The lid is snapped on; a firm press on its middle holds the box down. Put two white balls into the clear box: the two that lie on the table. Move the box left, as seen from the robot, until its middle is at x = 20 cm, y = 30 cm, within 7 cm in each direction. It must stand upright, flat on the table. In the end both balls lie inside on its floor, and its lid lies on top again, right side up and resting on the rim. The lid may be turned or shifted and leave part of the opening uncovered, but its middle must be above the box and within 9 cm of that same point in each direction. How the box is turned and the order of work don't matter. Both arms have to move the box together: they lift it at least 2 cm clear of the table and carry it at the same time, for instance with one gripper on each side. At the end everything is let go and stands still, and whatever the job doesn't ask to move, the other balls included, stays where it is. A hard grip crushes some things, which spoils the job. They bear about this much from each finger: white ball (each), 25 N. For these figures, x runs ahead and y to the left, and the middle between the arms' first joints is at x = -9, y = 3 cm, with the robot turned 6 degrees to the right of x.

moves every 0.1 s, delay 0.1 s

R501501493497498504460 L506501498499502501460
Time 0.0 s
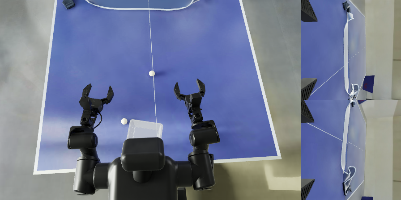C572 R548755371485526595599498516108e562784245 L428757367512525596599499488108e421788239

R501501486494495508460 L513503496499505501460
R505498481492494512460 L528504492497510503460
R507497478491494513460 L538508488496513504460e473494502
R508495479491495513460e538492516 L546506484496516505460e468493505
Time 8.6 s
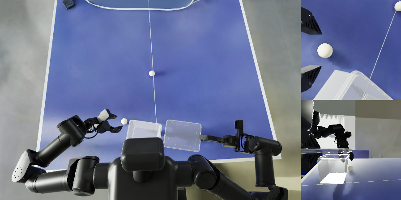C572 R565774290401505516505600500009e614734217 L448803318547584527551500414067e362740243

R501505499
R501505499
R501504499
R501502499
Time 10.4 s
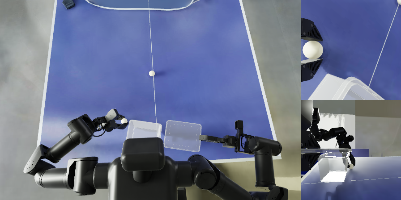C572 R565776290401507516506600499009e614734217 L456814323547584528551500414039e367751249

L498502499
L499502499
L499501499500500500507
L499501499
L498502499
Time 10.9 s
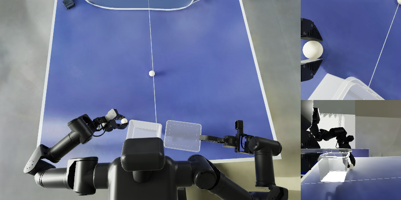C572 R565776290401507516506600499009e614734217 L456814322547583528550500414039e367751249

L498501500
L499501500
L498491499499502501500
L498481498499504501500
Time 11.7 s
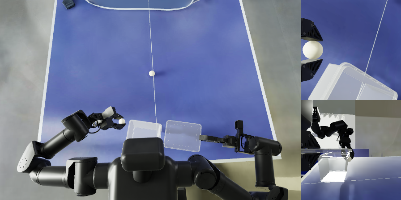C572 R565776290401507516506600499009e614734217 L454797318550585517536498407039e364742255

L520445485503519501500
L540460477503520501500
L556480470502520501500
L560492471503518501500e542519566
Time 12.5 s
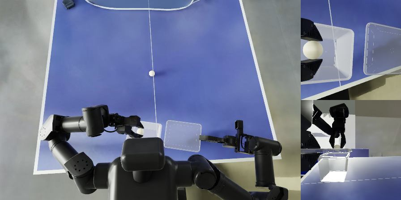C572 R565776290401507516506600499009e614734217 L486778298550587494489499401039e383742292

L511499496500503500500
L504499498e501495504
L502498501
L502498501
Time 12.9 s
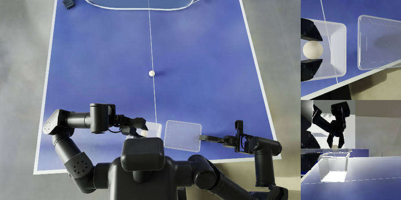C572 R565776290401507516506600499009e614734217 L490779296549587491485499401039e388740297

L502498501
L502498500
L501499500
hold
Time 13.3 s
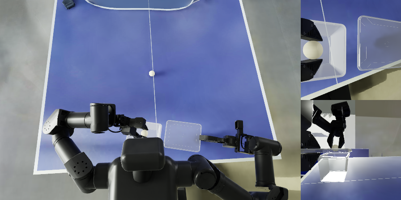C572 R565776290401507516506600499009e614734217 L490778296549587492485499401039e388740297

hold
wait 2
L502511499
L504521498
L506536493
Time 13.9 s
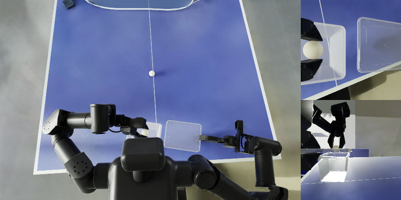C572 R565776290401507516506600499009e614734217 L491779297550587493485501401039e387740297

L509546493e495506492
L510550490e498507494
L510550495
L510544494
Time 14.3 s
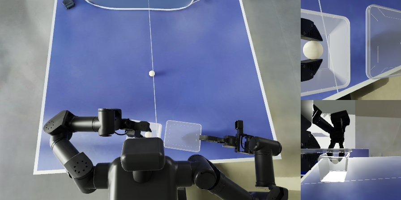C572 R565776290401507516506600499009e614734217 L496797297550586493485501401039e386743294

L509540492
L507530494
L505521495
L503511497500499500514
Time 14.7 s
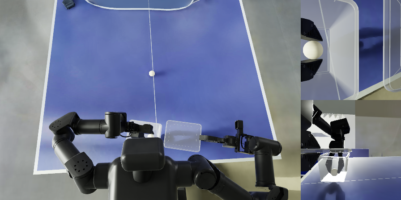C572 R565776290401507516506600499009e614734217 L499811295549587492485500401039e388748293

L501505498500499500514
L500502498499500500511
L500501499499500500505
hold
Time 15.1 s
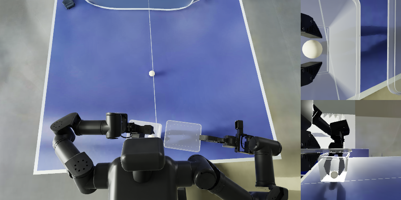C572 R565776290401507516506600499009e614734217 L500813295549587492485500401051e389749292

hold
hold
L498492500
L496484501
L493474503
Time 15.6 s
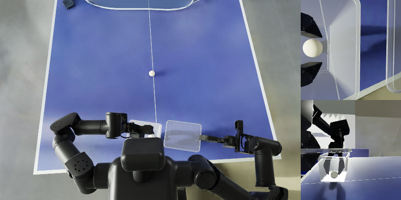C572 R565776290401507516506600499009e614734217 L499812294549587492485499401053e388749292

L491467504
L490457505
L488449506
L488445509e492469510
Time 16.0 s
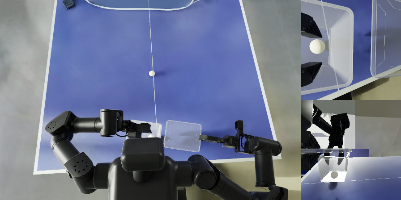C572 R565776290401507516506600499009e614734217 L495798293549587490485497401053e386743294

L487445510503500499500e491462510
L490458532504495498500
L494471550504490497500
L497486563502487495500
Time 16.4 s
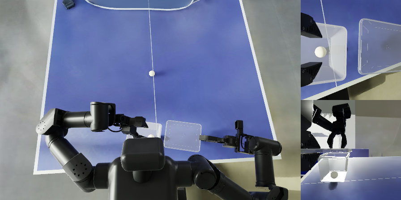C572 R565776290401507516506600499009e614734217 L490779301551586494489500401053e383733296

L500496569502486494500e493493495
L499508568501485495514e498500498
L499512567501485495514
L500518564500485495511
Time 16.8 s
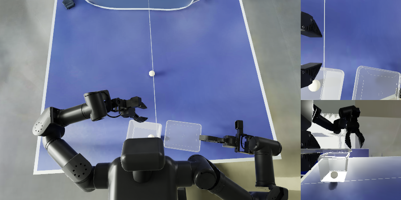C572 R565776290401507516506600499009e614734217 L491778329558581508509504400059e381732295

L501523563500486495500
L501527562500486495500
L500528562500485495500
L501528561500486495500
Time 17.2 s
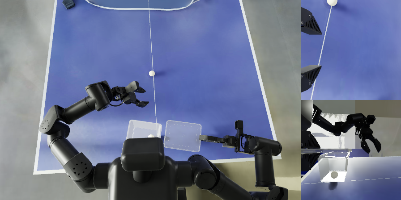C572 R565776290401507516506600499009e614734217 L491786356560576522530504405066e385738296

L501527562501486494500e525526506
L500528563501485494500e529526507
L501527561500485494500
L500525560500486495500
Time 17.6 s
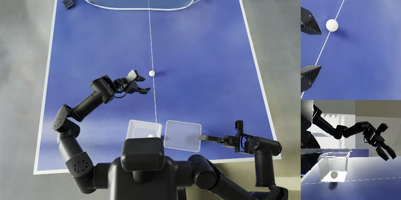C572 R565776290401507516506600499009e614734217 L492797382561571536549503413066e395747299

L499523556500488495500
L498516538500491497500
L498511523500494498500
L500503511
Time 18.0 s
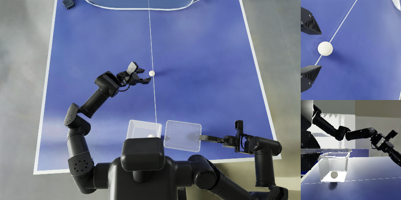C572 R565776290401507516506600499009e614734217 L492804401558567546561500421066e406750303

L501502503
hold
L502499500
hold
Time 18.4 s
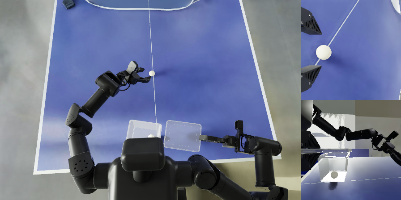C572 R565776290401507516506600499009e614734217 L492805403558567547563500422066e408750304

hold
L507506502
L513514505
L518521507
L518524510
L513517510499500501494
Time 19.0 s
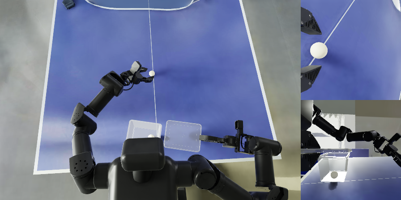C572 R565776290401507516506600499009e614734217 L497810405559566547562500422066e415751305

L508509509499500501494
L503502507500500500470
L501501502500500500473
L499501501500500501480
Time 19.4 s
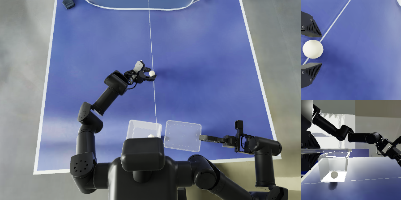C572 R565776290401507516507600499009e614734217 L501814408559567546562499422049e422751307

L499500500501500501493
hold
hold
L499502500
